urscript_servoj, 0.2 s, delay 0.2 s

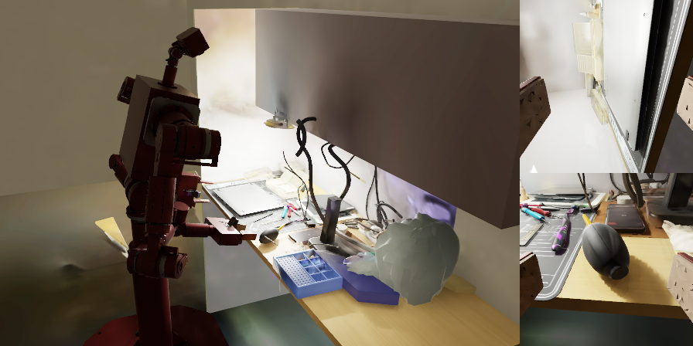R joints 94 -73 -143 -109 -72 50 80, 244 -184 60, 96 10 -26, 10 -99 -1, 74. L joints -81 -76 -18 97 -81 79 -11, 210 196 75, 96 8 -25, -25 -2 -97, 74. Camera -304 -1656 858, 35 87 -34, 93 -38 0
servoj([1.6475, -1.2784, -2.4937, -1.9007, -1.2575, 0.8674, 1.3952]) # right
rq_move(0) # right
servoj([-1.4144, -1.3326, -0.3088, 1.6922, -1.4147, 1.3767, -0.1900]) # left
rq_move(1) # left

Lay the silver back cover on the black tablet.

servoj([1.6459, -1.2792, -2.4918, -1.9004, -1.2588, 0.8652, 1.3952]) # right
servoj([-1.4260, -1.3392, -0.3200, 1.6698, -1.4178, 1.3686, -0.2103]) # left
rq_move(0) # left
